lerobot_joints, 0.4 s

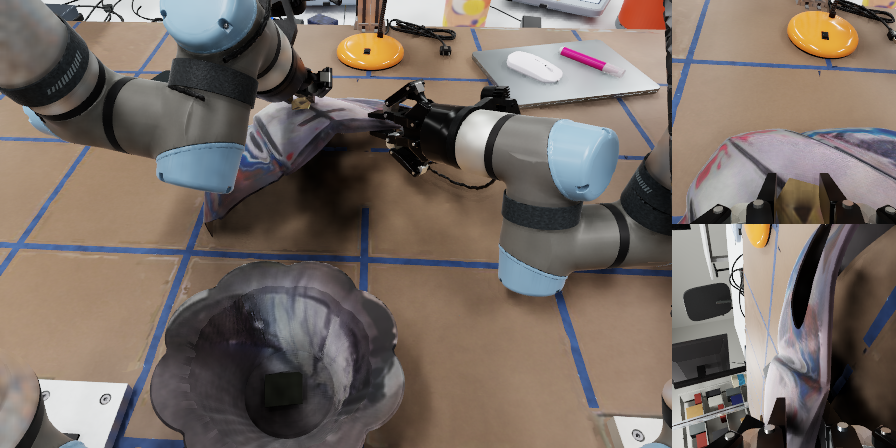R joints 99 -45 134 -245 -57 84, 506 -14 87, 67 66 -34, -33 -15 -93, 22. L joints -105 -112 -132 20 91 -13, 543 105 107, 71 -14 -69, -7 -99 13, 30. Camera -68 11 481, 68 5 -73, 6 -100 -1
{"right_j1.pos": 98.8, "right_j2.pos": -45.4, "right_j3.pos": 133.9, "right_j4.pos": -245.4, "right_j5.pos": -56.6, "right_j6.pos": 84.0, "right_grip.pos": 25, "left_j1.pos": -104.8, "left_j2.pos": -111.8, "left_j3.pos": -132.3, "left_j4.pos": 19.8, "left_j5.pos": 91.5, "left_j6.pos": -13.2, "left_grip.pos": 35}

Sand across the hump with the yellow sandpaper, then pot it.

{"right_j1.pos": 98.8, "right_j2.pos": -45.4, "right_j3.pos": 133.9, "right_j4.pos": -245.4, "right_j5.pos": -56.6, "right_j6.pos": 84.0, "right_grip.pos": 0, "left_j1.pos": -100.7, "left_j2.pos": -114.0, "left_j3.pos": -137.7, "left_j4.pos": 32.0, "left_j5.pos": 85.1, "left_j6.pos": -12.7, "left_grip.pos": 1}
